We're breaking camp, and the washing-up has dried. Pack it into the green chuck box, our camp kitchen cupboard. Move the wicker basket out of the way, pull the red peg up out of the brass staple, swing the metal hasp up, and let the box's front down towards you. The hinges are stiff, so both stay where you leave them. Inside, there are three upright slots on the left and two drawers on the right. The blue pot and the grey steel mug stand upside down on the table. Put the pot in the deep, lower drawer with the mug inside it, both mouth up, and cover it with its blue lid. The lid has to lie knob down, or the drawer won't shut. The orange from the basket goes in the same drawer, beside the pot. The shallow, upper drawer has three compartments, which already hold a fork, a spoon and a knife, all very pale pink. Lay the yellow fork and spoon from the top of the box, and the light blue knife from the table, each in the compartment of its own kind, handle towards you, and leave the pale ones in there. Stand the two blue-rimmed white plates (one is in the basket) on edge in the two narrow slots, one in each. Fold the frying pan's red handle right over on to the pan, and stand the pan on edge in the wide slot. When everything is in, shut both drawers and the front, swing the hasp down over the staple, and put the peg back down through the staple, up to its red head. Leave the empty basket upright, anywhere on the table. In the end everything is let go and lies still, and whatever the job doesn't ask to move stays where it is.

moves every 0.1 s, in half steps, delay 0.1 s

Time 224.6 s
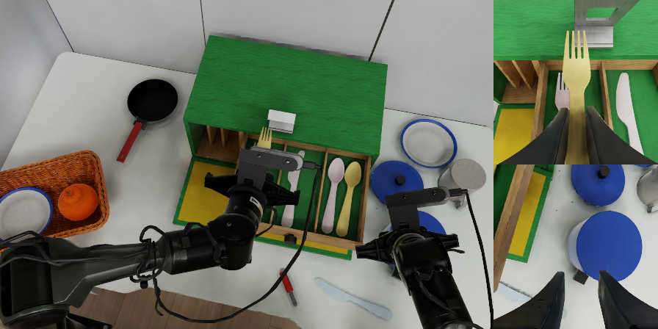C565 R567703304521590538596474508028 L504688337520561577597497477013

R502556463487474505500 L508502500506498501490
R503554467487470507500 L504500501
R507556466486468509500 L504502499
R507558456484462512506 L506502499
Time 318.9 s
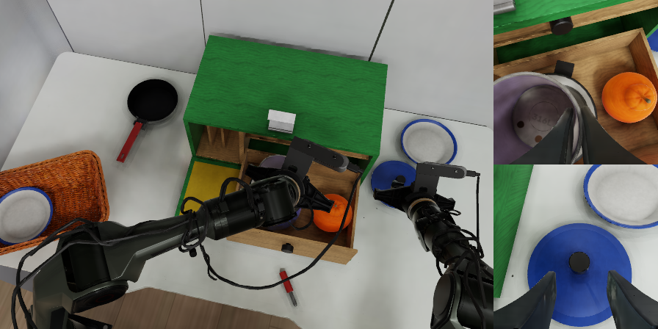C565 R586734347511572568599499485043 L521699335526585546589498454005

R502528530 L505550505
R498526529 L505552505
R498526527 L504552507
R496514519 L502546510
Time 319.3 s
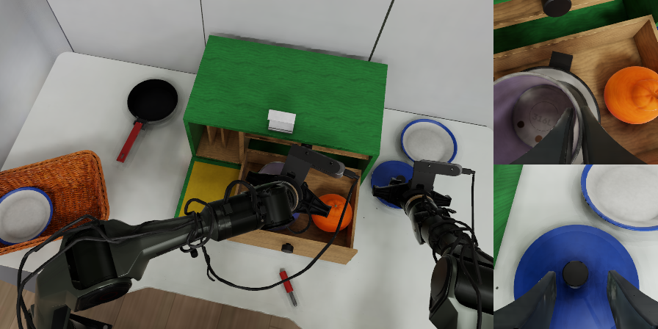C565 R587740351512572568599499485043 L522707335527586544589496454005

R495504513 L500542508
R494496509 L501530506
R493494508 L501526506
R493494508 L501522506
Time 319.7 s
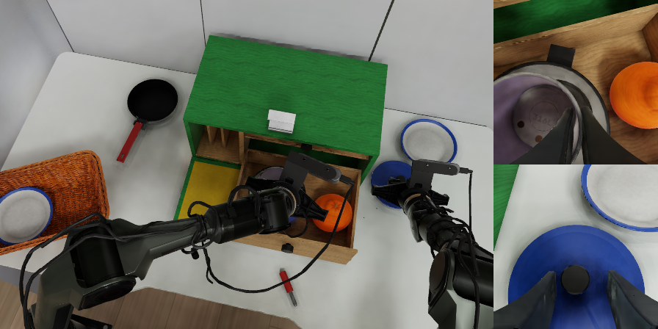C565 R588742352512572568599499485043 L522713335527585545589496454005

R493496508 L501522506
R495496505 L499516506
R496498503 L499516506
L499516506
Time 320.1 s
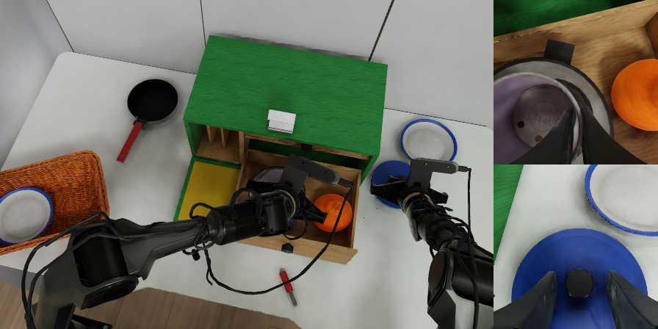C565 R587741353511571569599498486043 L522716335527585545589496454005

L499518506
L499518506
R500500500500500500460 L500512508
R500500500502500500460 L500506508
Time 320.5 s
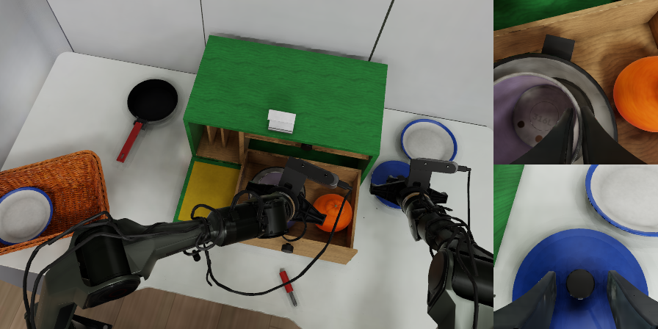C565 R587741353511571569599498486035 L522719335527585545589496454005

R500500500500500500473 L499502506
R500500500500500500479 L499500506
R500500500500500500479 L499500506
R500500500500500500479 L499500506
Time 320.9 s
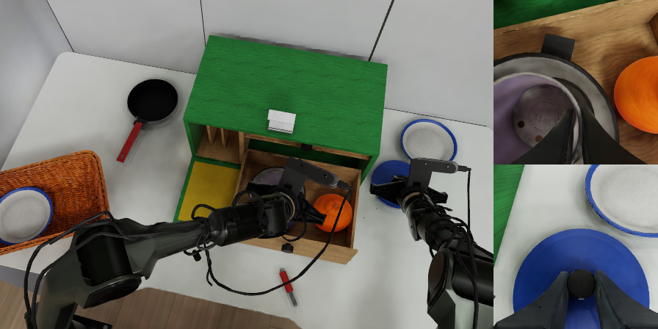C565 R587741353511571569599498486022 L522719335527585545589495455005

L499500504
hold
hold
hold
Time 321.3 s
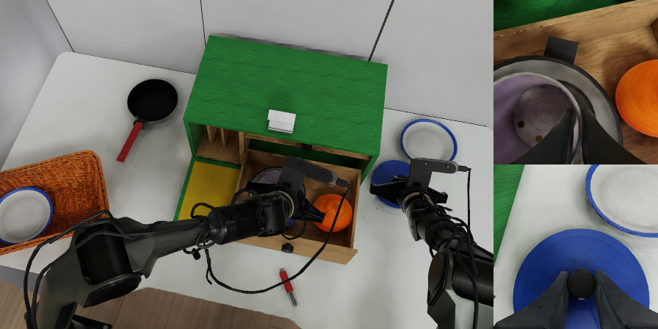C565 R587741353511571569599498486022 L522719336527585545589495455005

R499474496500502502490 L500500500500500500514
R497450495 L500500500500500500509
R499432478495512503490 L500500500500500500505
R500426463493518504490
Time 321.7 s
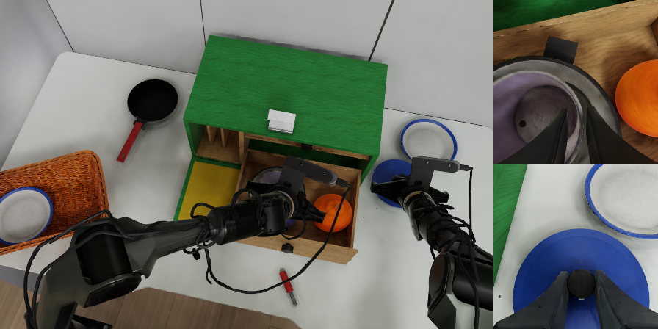C565 R587738353511571569599499484022 L522719336528585545589495455014

R495432440488530509490 L497472495
R491440420482538512490 L494442489
R483440410479540519490 L487418488
R476434407480542523490 L487408486
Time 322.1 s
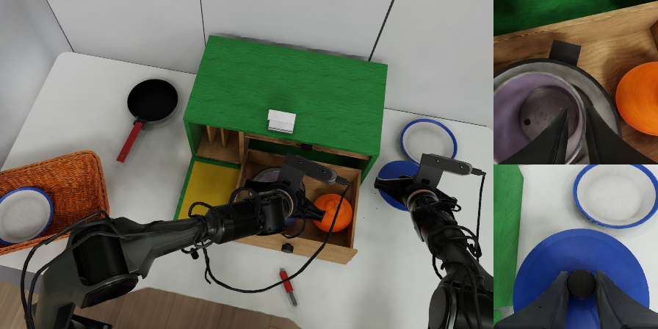C565 R585725345519576563595502469022 L521715336527585545590495456014

R466436415483536528490 L475428499498496498500
R458440425486528530490 L462452514498494498500
R463454440487520527490 L459472521496492499500
R458460454489512527490 L446490534496490499500
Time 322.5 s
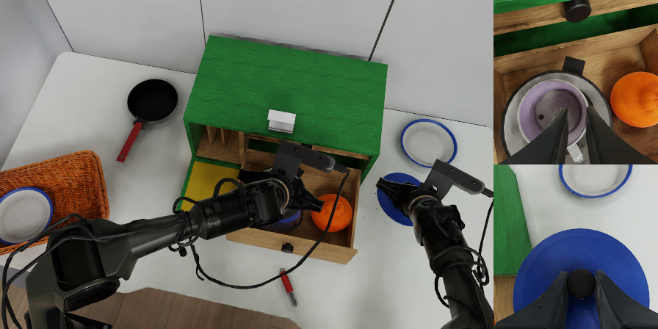C565 R580714334518583553586513451022 L518704337528584546590493457014

R454460465494506528490 L433504541496488499500
R449454472496504529490 L428512546495488497500
R461462482498502521490 L450506533497492495500
R456462485499500523490 L451504531496492493500
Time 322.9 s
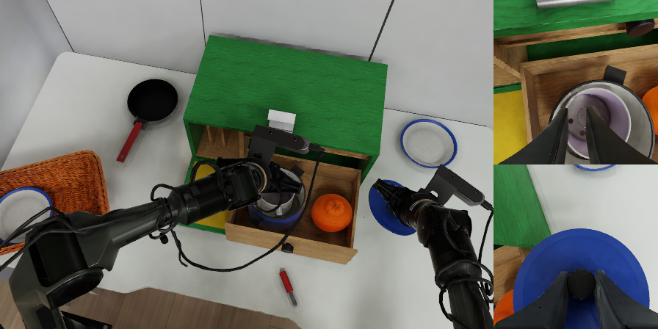C565 R573708328508587549580523445022 L507704345525584547593492465014

R450462488499498525490 L445502530498490492500
R440456488500498529490 L434504536498488492500
R453464489501498522490 L448504527499490494500
R449464492503496524490 L446504526498490492500
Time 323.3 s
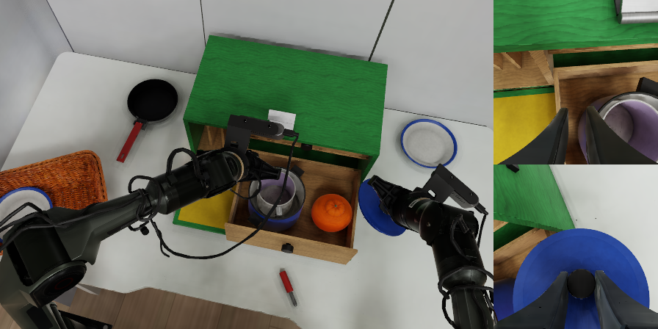C565 R566703327496588548576534445022 L497705351525584549595489471014

R444462495503494526490 L439504523498488492500
R434458497504494530490 L430504527498486490500
R449464499505494523490 L445502522498488492500
R447464499505494523490 L443502518500488492500
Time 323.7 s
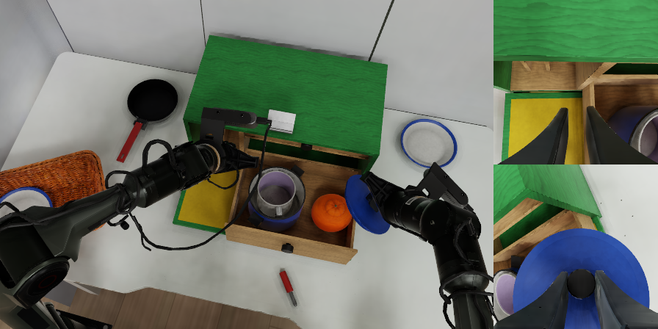C565 R558698326483586549571545446022 L486706356524583550597486478014

R441462500505494525490 L436502516500488492500
R431458502506494529490 L424504516500486490500
R445464501505494523490 L442502514500488492500
R443464502505494523490 L440500508502488491500
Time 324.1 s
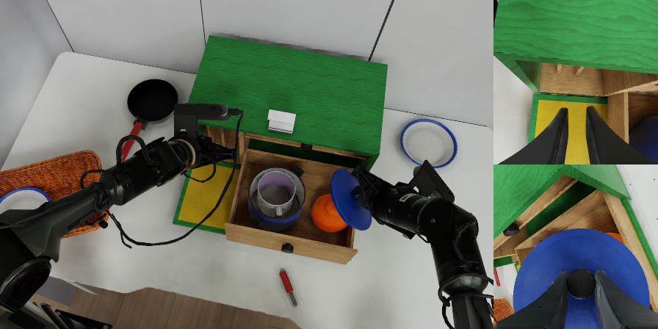C565 R549694327471581551565555448022 L474706359523582553597482486014

R439462503505494525490 L436498505502486489500
R429458505506494529490 L424498506504484489500
R444464504505494523490 L440498506502486491500
R442464504505494525490 L441494500504486491506
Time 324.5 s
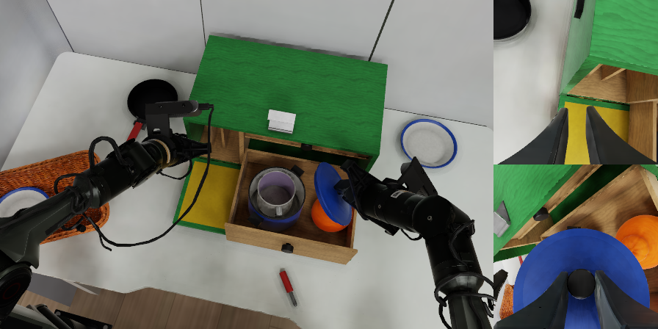C565 R540689328460575552558565451022 L462706360522580556597478494014

R436464505504494528490 L434488497506484489506
R424460506503494532490 L423484496507482486500
R442470504503494524490 L442488498506486489500
R440468506501494526490 L456472493510488488500
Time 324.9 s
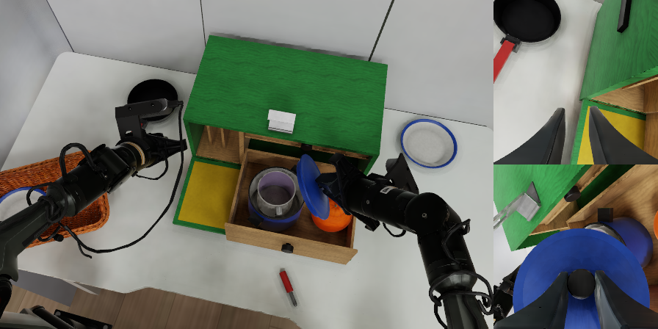C565 R531684329449568553549573453022 L451705360520577561596473502019

R433464510502496530490 L459454490514488487500
R427462511503496532490 L461446488516488487500
R424458510503496534490 L482434492518494486500
R425456512503496534490 L506426491516498487500
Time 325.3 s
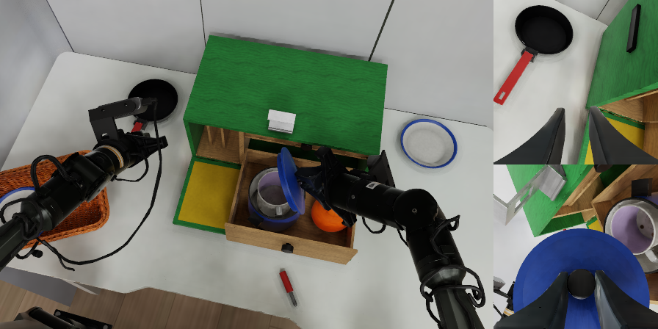C565 R521680330438559552538580454022 L444698359520571567595468505019

R427454511503496534490 L521420492516502488500
R429452511503496534490 L537418492514506489500
R432450508503496534490 L549418490512510491500
R434448508503496534490 L555420488511512492500
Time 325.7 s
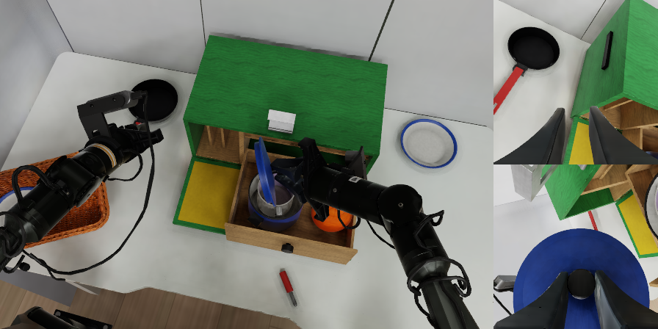C565 R510674332428547551523586455022 L446686358525563573592462501019

R452458506501498524490 L541440491507508494500
R454456506501498524490 L543442489507508494500
R450454504502498528490 L546438486507510494500
R444448504501496533490 L554428483509512494500
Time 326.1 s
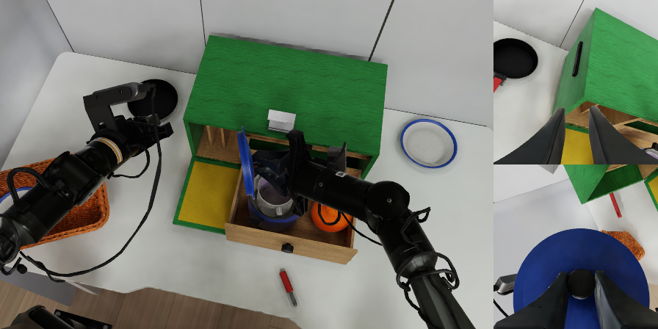C565 R502669333422536551511588455022 L454676357531559575591459494019

R456456503503496526490 L542440485507510494500
R474468501503496516490 L541440483507510494500
R488480501504498507490 L545438480507512494500
R494486499 L554428476509514492500
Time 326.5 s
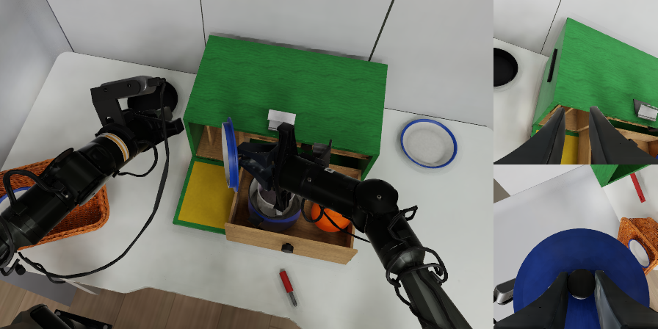C565 R496664334418527551501589455022 L461667355537554575589456487019

R495488497 L541442481507510494500
R495488497 L541442481507510494506
R495488497 L543440479509510492506
R495488497 L552430475510512490500
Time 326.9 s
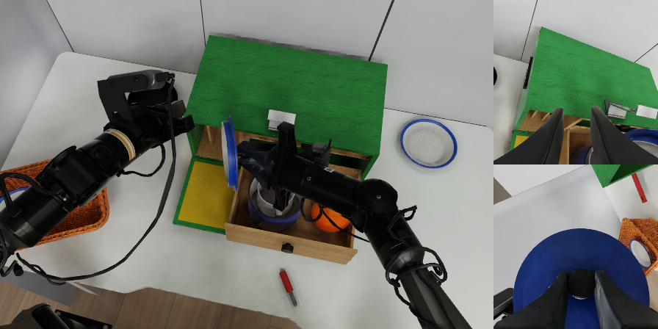C565 R496664335419527551501589455022 L468657352544549575586454479023

R497492496 L541446479507510492500
R497494495 L541446481509510492500
R497498495 L543444481510512490500
L551434479514514487500
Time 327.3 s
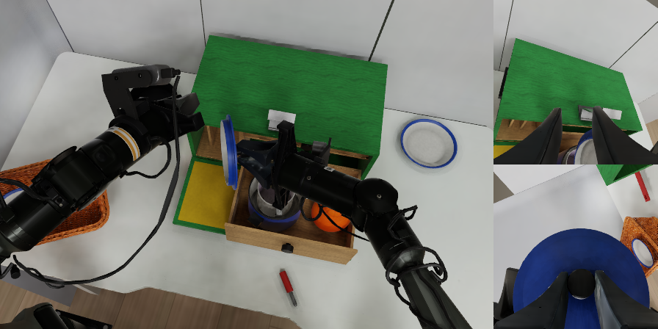C565 R496663335418526551500590456022 L475646348551541575582450472024

L540450485510510490500
L539446492517510482500
L540440498521512475500
L522458510528514470500
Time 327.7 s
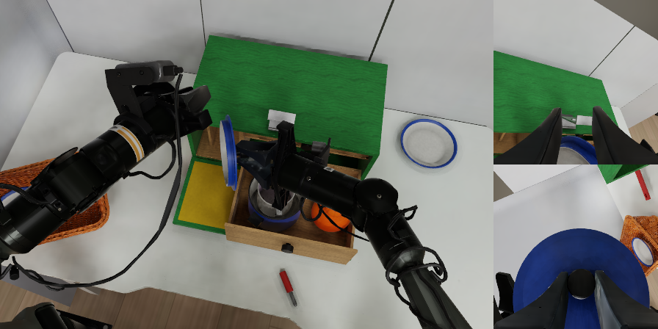C565 R495663334418525551500590456022 L480638347558531575576447464024

L501486516530512469500
L468522513524508470500
L449536500519506472500
L451530490515504476500
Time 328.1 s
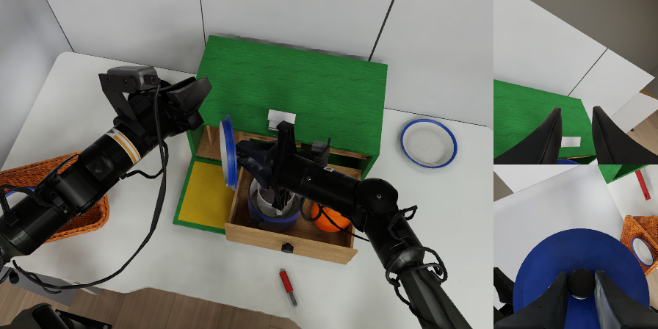C565 R495663334418525551500590456022 L479638349565511575565441452024

L460522465513506475500
L464520446510508471500
L470516445509508474500
L493508438505514476500
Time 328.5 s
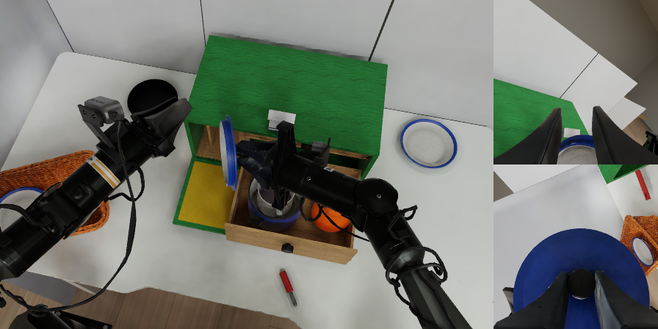C565 R495663334418525551500590456022 L472644343569498573555436446024

L514500430503520477500
L524496428502522479500
L538506429500528480500
L544516438501528484500
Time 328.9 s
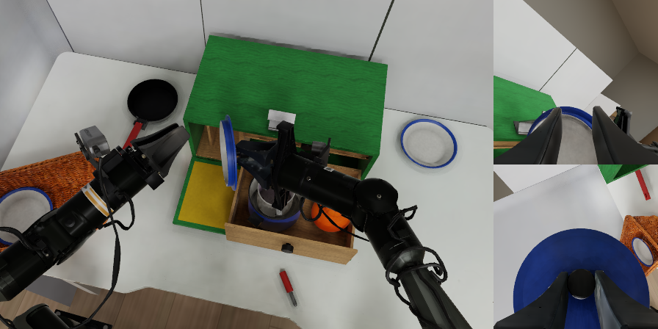C565 R495663334418525551500590456022 L473645332575489565542432440024

L544520446499528486500
L533516464500520490500
L523524475498516492500
L518530478498514492500
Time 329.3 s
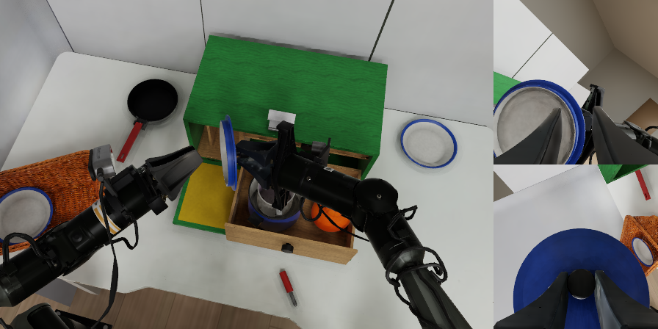C565 R495663334418525551500590456022 L478648325582482555529429435024

L516532478499512494500
L513528483499510494500
L510522488499508496500
L510520490499508496500
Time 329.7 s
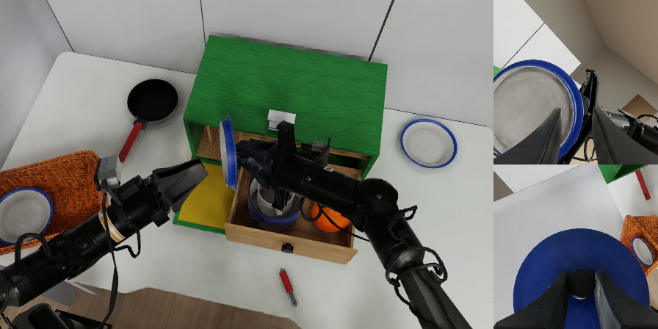C565 R495663334418525551500590456022 L480652321584480550522429434024

L508518490497508496500
L508520490497508496500
L507520492497506496500
L505516497
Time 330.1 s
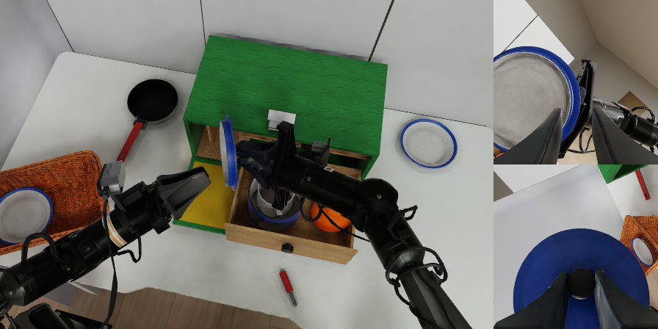C565 R495663334418525551500590456022 L481654319586478546517428433024

L504512501
L503506504
L501506504
L501506504
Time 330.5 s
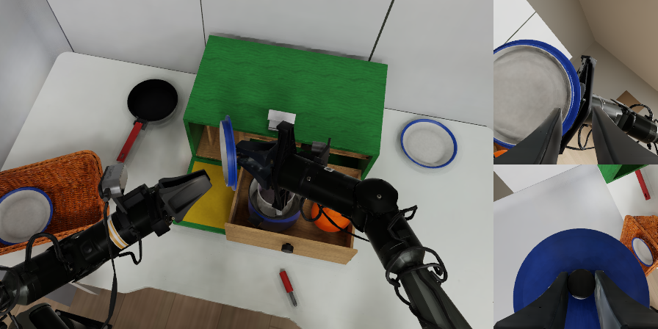C565 R495663334418525551500590456022 L482655318586477545516427433024

L501506504
L501504504
L500504502
hold
hold
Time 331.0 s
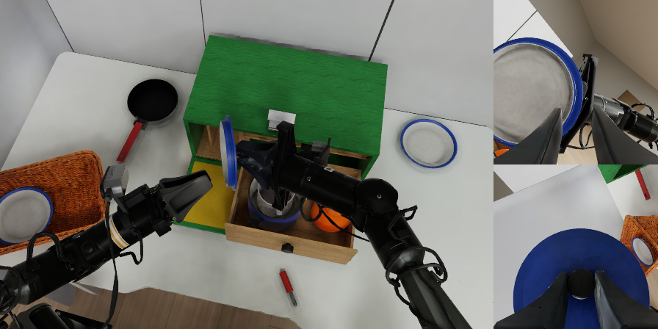C565 R495663334418525551500590456022 L482656319586478545516427433024

hold
hold
hold
L512496510502502498500
L524492517
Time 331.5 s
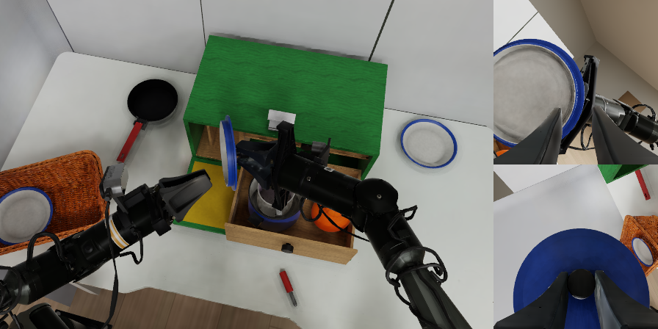C565 R495663334418525551500590456022 L482657319586478545516427434024

L522488516
L522480516
L523480512
L522480510
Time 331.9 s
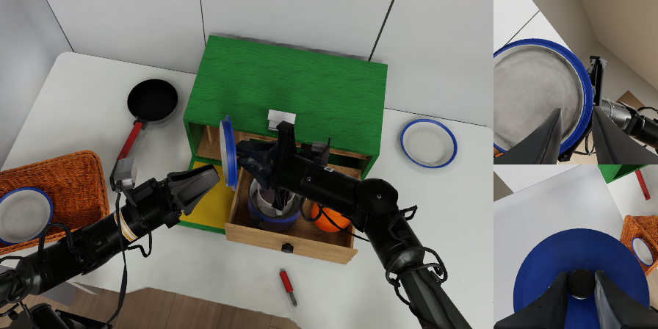C565 R495663334418525551500590456022 L485657322586478546517427434024

L518482506
L515484505
L517484505
L520484506
